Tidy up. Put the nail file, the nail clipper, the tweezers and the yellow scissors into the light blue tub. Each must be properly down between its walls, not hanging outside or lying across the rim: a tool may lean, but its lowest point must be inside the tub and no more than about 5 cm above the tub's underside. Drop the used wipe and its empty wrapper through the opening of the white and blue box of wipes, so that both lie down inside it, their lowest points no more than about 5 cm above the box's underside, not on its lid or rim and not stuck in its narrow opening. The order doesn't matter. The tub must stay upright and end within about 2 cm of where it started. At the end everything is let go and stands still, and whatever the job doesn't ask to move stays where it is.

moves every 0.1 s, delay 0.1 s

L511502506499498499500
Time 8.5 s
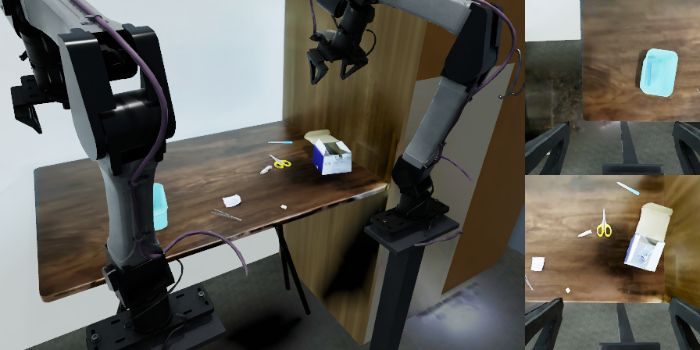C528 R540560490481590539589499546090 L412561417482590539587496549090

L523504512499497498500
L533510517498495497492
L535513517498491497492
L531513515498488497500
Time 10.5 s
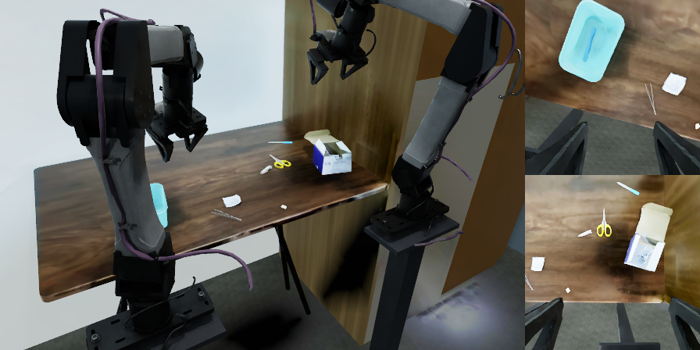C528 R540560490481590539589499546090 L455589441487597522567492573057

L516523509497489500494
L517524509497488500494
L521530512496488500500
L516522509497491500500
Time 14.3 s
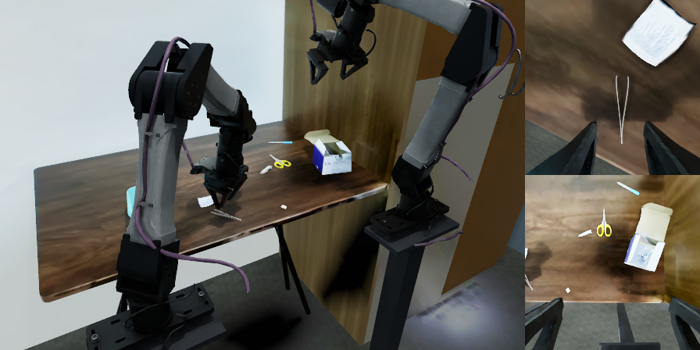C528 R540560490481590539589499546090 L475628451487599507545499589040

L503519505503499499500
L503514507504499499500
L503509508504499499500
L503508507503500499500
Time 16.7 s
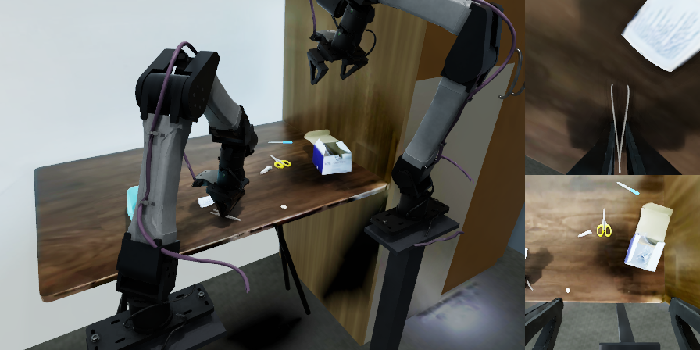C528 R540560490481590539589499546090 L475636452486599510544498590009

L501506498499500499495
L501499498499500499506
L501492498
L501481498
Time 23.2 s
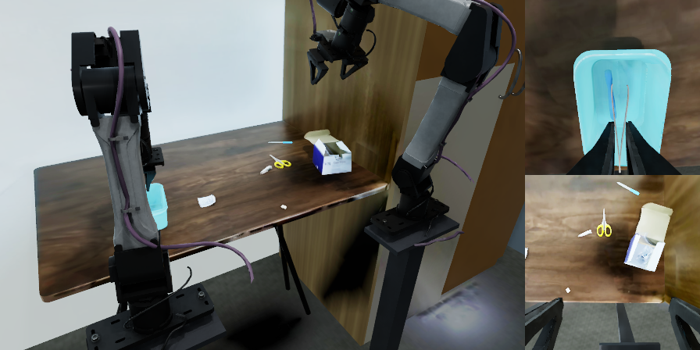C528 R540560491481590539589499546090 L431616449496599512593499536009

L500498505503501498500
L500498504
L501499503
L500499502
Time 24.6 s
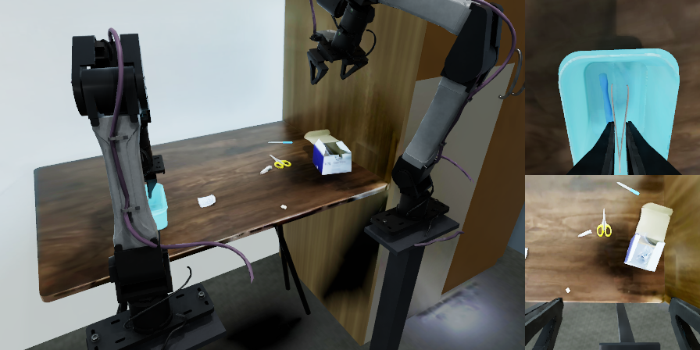C528 R540560491481590539589499546090 L431622449498599514594497535009

L498519501
L499513501
L499511500
L499511500
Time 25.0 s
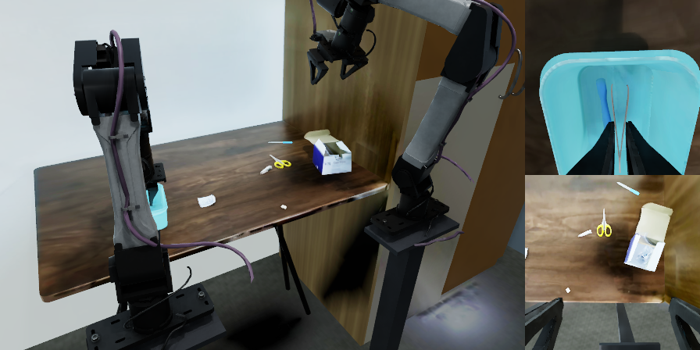C528 R540560491481590539589499546090 L431627450498599515594497535009

L499512498
L500511497
L500510497
L500509498
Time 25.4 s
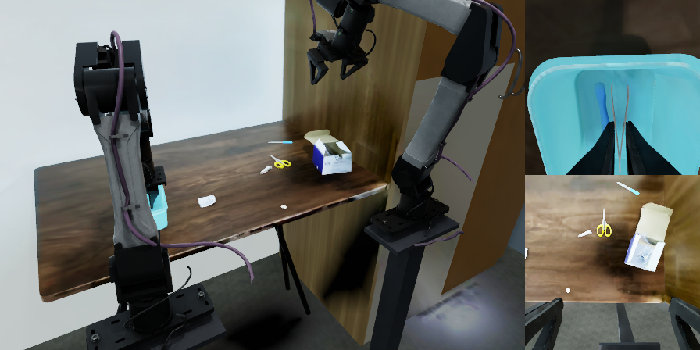C528 R540560491481590539589499546090 L431629450498599515594497535009

L500510498
L500509497
L500507497499498500514
L500505497499498500513
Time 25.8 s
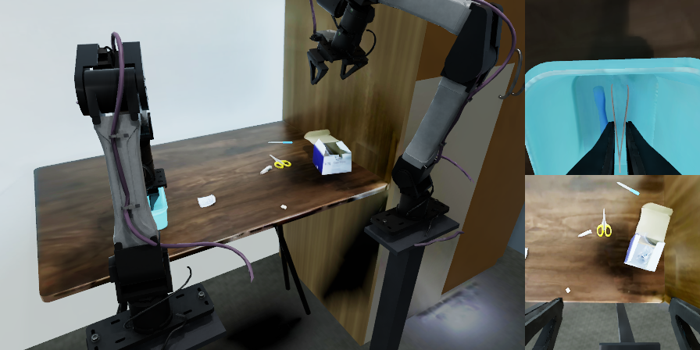C528 R540560491481590539589499546090 L431631450498599515594497535011

L500505496499498500509
L500504496
L501505495
L500503496
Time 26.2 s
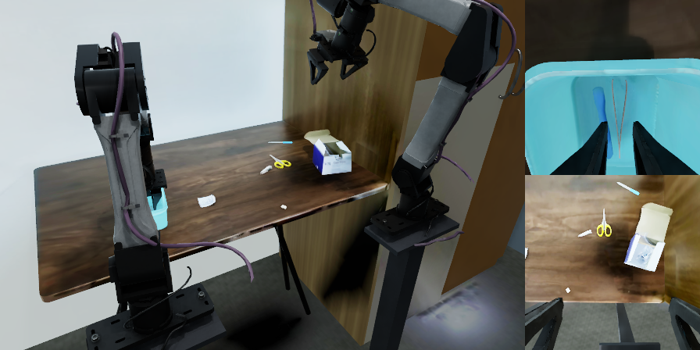C528 R540560491481590539589499546090 L431632450498599515593497535021

L500502497
hold
hold
hold
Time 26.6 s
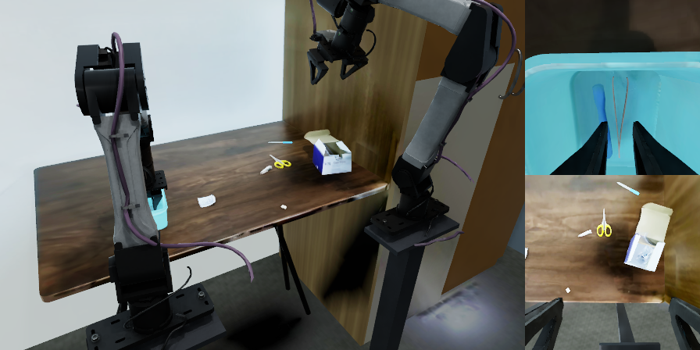C528 R540560491481590539589499546090 L431632449498599515593496536021

L500488499
L500475499
L500455500
L499436504
L506431512505504500500
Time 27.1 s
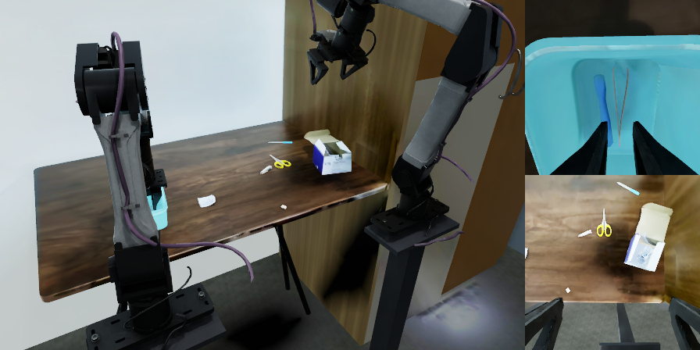C528 R540560491481590539589499546090 L431628448499599512593497537021

L514436514505508499500
L526455516503511497500
L536469518503514496500
L542476522503516496500
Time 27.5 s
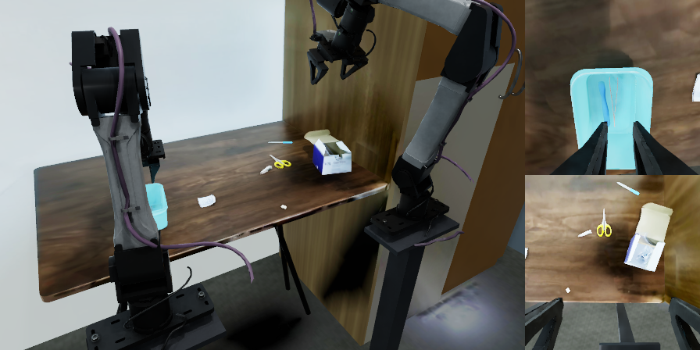C528 R540560491481590539589499546090 L434611455499598518595495532021

L542482526504516496505
L541487529505516496505
L540491530506516495500
L541492531507517495500
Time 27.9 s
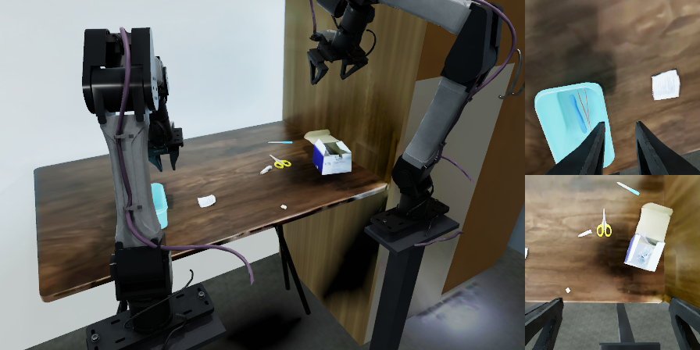C528 R540560491481590539589499546090 L445608461505598520598491519026

L541492534509518496500
L542491537510518496500
L542492538511519496500
L542492539512519496500
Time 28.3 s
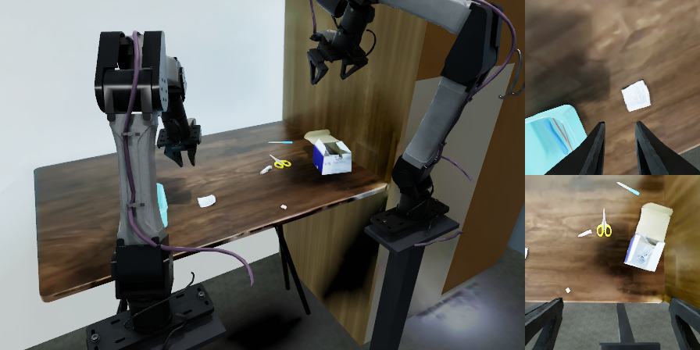C528 R540560491481590539589499546090 L458608470512596524599487502026

L542493538513519496500
L543493539513519496506
L544493540514519496506
L544494540514519497500
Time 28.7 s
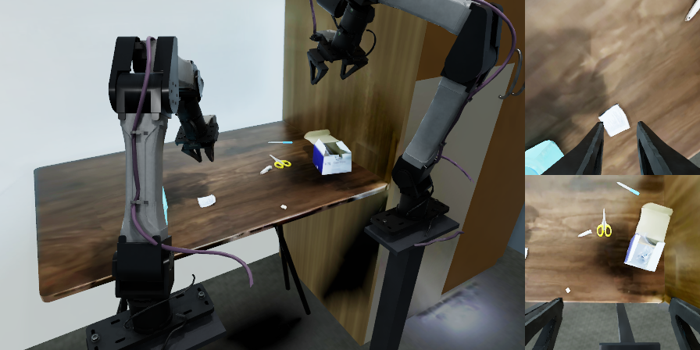C528 R540560491481590539589499546090 L468610478518594528598484488030

L544495539515519497500
L544495539515519497500
L545495540515519497500
L545495540516518497500
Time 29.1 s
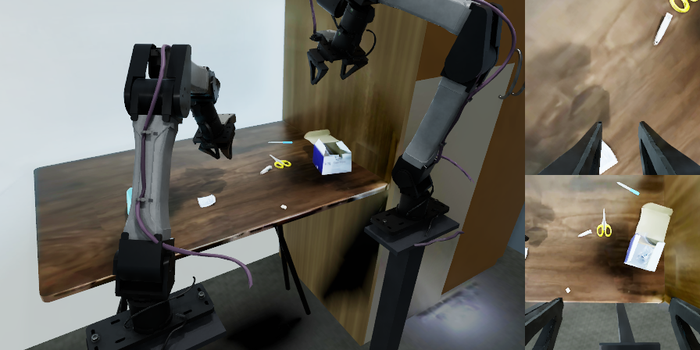C528 R540560491481590539589499546090 L479612486525591533595484472031

L545496539516517497500
L545497538516517497500
L545498539516517498506
L545499538516516498506
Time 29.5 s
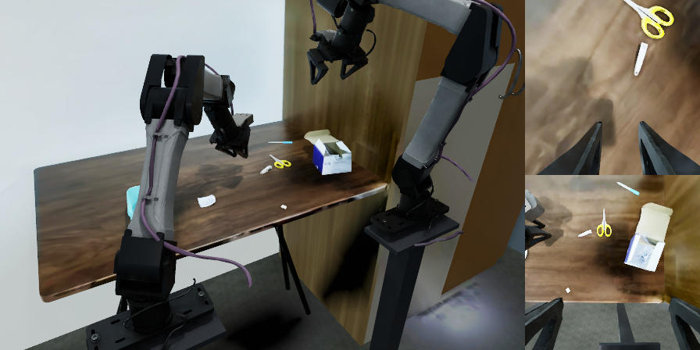C528 R540560491481590539589499546090 L490616495531587538590487458033

L544499536515515498500
L534496527513512498500
L529497523512511498500
L524499519511510498500
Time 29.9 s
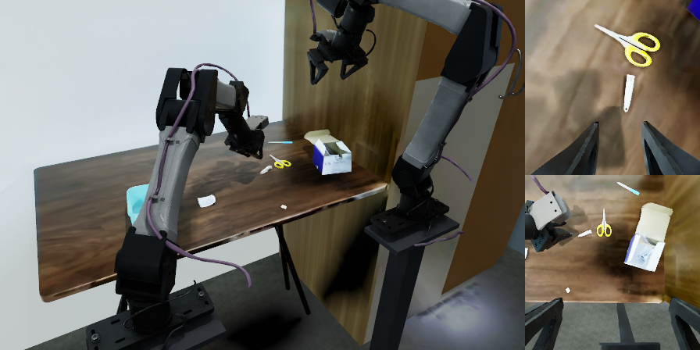C528 R540560491481590539589499546090 L500621503535584541585491447037

L525500520511509498500
L524500518510509498500
L522499514509508498500
L519496512508506498500
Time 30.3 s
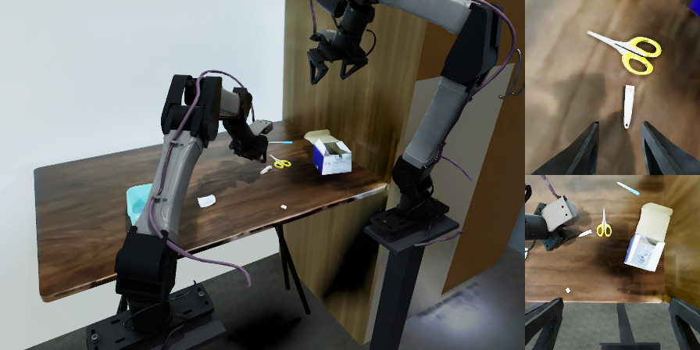C528 R540560491481590539589499546090 L503626506537582543582493443037

L515494511508505497500
L513496509507505498500
L513499507506505498500
L512504505504505498500
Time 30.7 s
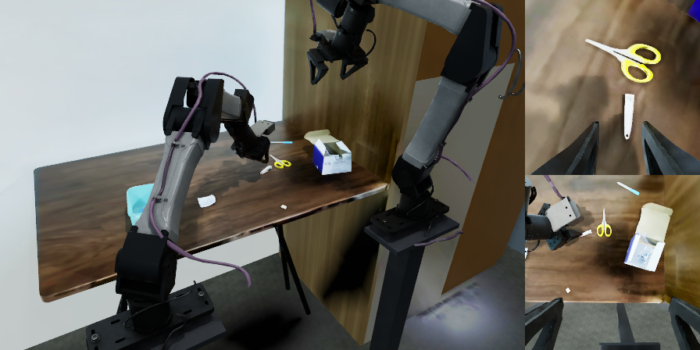C528 R540560491481590539589499546090 L504626507538581545582494442037

L512506503503505498500
L512504502503505499500
L511500502504504499500
L511497502504504499500
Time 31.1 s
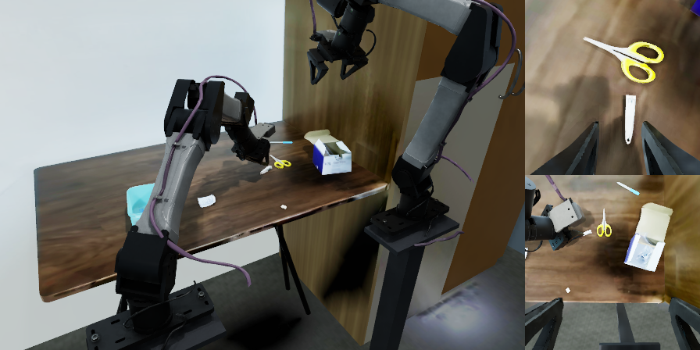C528 R540560491481590539589499546090 L504628508538581545581494442037

L511496502504504499500
L511493504504504498500
L511493503504504498500
L508495502503503499500
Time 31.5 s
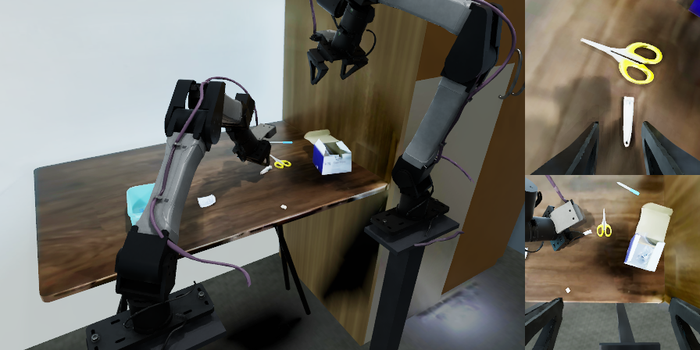C528 R540560491481590539589499546090 L505628508539580546580495441037

L505496502
L501498501
hold
hold
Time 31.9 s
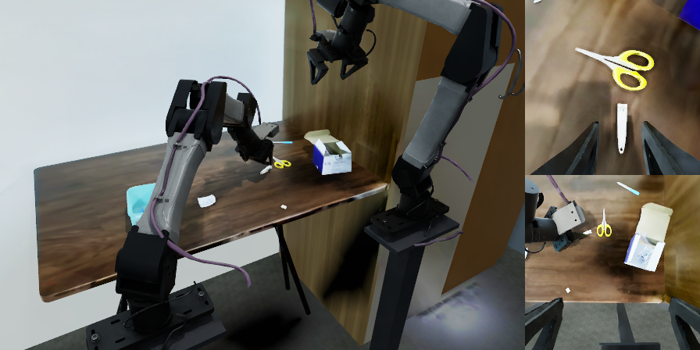C528 R540560491481590539589499546090 L507627508541579546579495439037

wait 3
L499504500500501500500
L499510500500503500500
L499515500500504500500
L500520499499505500500
L498522499498503500500
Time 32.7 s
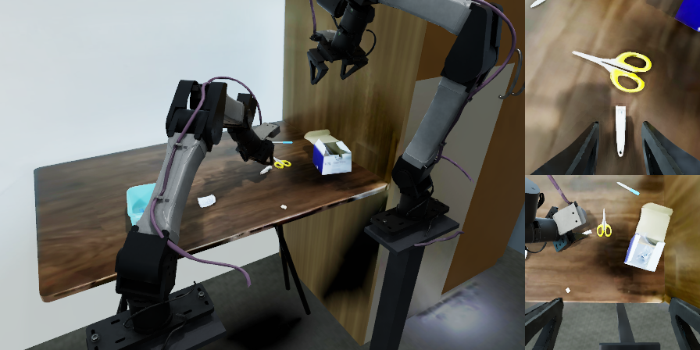C528 R540560491481590539589499546090 L508628508542578546577496436037

L497520499
L496514501
L496510502
L496511502
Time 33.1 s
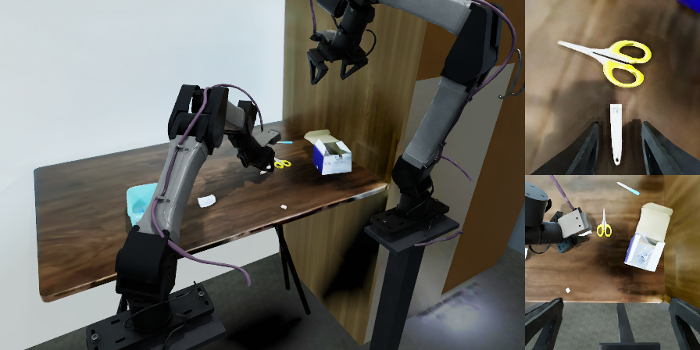C528 R540560491481590539589499546090 L508633507543579544575495434037

L495513500
L495514499
L495513498
L495512498
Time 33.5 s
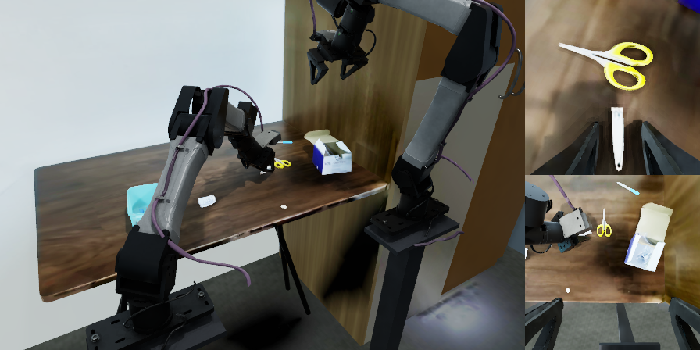C528 R540560491481590539589499546090 L509634508544578545575496434037

L496513498
L496513497498500500495
L495513497498500500495
L495512497498500500493
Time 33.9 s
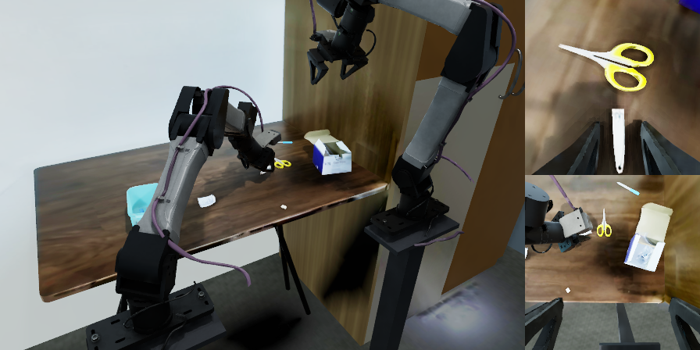C528 R540560491481590539589499546090 L509634508544578545575496434033

L495511497498500501493
L495511497498499501493
L495510497498499501493
L495509497498499501493
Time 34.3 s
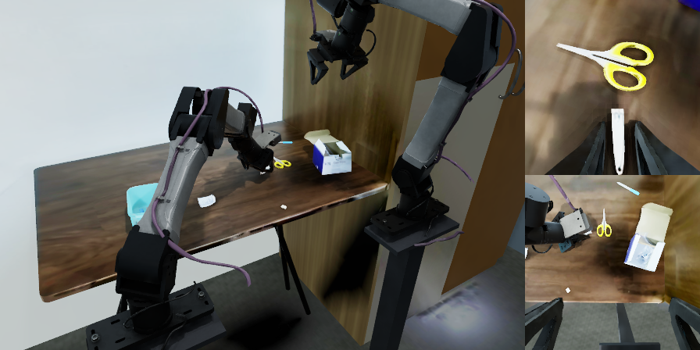C528 R540560491481590539589499546090 L509634508544577546575496434023

L496509496497499501493
L497509495497500501493
L498509494496500501493
L499509494496500501494
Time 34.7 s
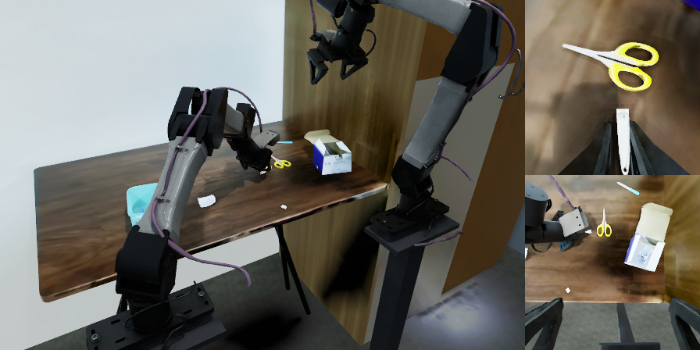C528 R540560491481590539589499546090 L508634509544577547575497434014

L500509494496500501495
L500509494496500501495
L500509494496500501495
L501508494497500501495
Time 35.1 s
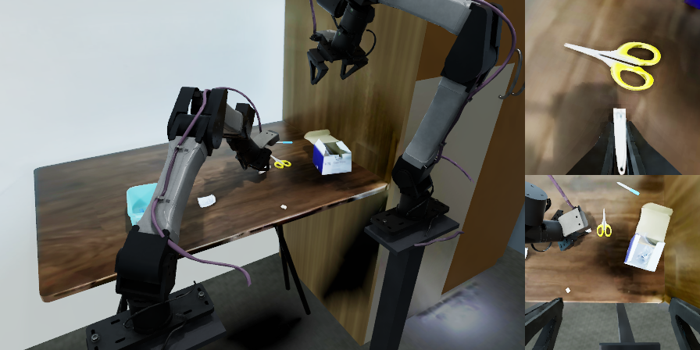C528 R540560491481590539589499546090 L507634509544577547575497434009

L501507495497500501495
L502500495497500501506
L503494494
L502483495
L501472496
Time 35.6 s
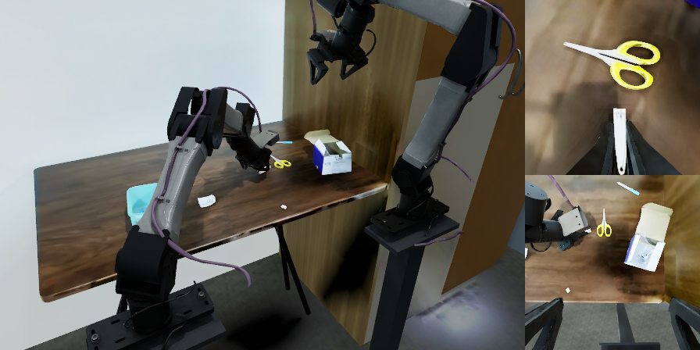C528 R540560491481590539589499546090 L507634509544578545575496434009

L501463497
L501454500
L502455503503500499500
L503456506506500499500
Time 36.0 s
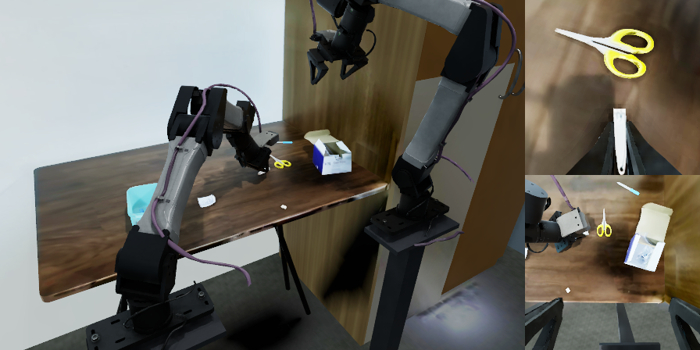C528 R540560491481590539589499546090 L507634505543582539575492435009

L503456510508500498500
L504456512509500498500
L504456512509500498500
L505456512510500498500
